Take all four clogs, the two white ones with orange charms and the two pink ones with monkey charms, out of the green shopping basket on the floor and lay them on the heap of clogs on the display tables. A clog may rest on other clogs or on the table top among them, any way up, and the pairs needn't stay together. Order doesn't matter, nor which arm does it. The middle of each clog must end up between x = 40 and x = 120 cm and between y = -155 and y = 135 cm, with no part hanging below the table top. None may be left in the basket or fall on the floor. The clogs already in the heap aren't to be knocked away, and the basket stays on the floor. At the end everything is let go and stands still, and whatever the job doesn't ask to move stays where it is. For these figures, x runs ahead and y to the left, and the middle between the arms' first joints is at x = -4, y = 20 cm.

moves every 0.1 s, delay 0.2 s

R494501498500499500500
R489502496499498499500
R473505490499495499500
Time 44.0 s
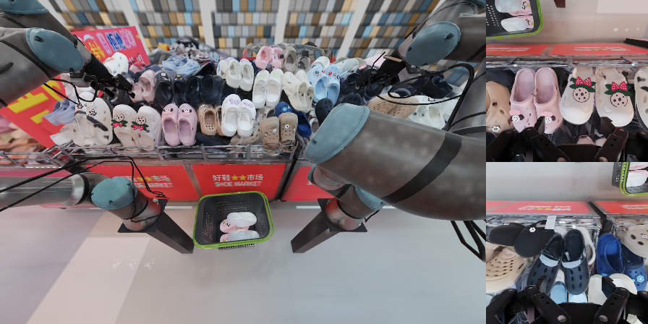C547 R634564407503587549400503501087 L365569408499589546400499500088

R459508485498492498500
R437512477497488497500
R421515471496485496500
R407517465495483496500
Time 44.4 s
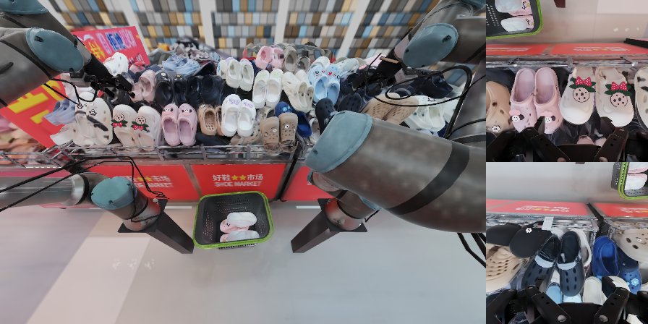C547 R628565405502588548400504497087 L365569408499589546400499500088

R399519462495481495500
R395519459495480495500
R393519459495479495500
R392519458495479495500
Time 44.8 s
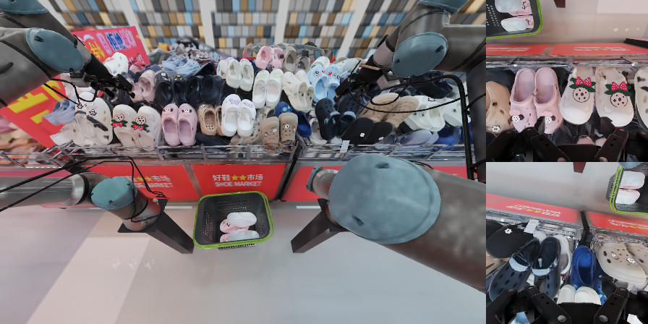C547 R607569398499590544402507483087 L365569408499589546400499500088

R391520458495479495500
R391522458495479495500
R391523458495479495500
R392527458495479494500
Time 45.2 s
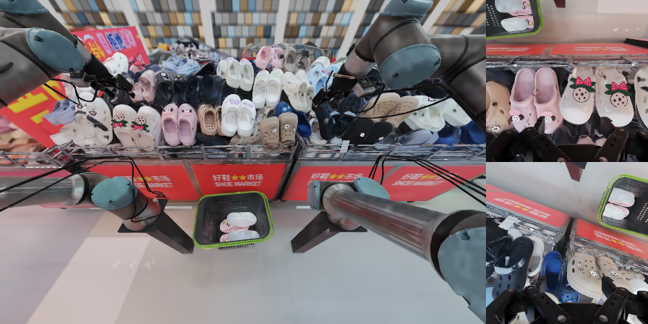C547 R581574388495592540407510466087 L365569408499589546400499500088

R393531458495478494500
R395538458495478494500
R397544458495477494500
R401553459495476494500
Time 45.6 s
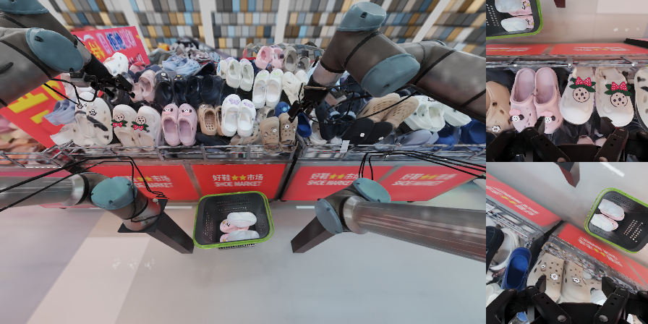C547 R555581379493594534415512449087 L365569408499589546400499500088

R405560459495476495500
R411569461495476495500
R417576462494476494500
R425585464494476494500
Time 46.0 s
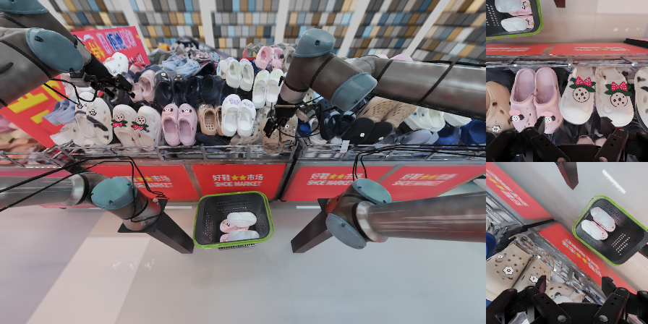C547 R531593369491595528427513433087 L365569408499589546400499500088

R431591466494476494500
R439597468494476494500
R446601470494476494500
R454606473494477494500
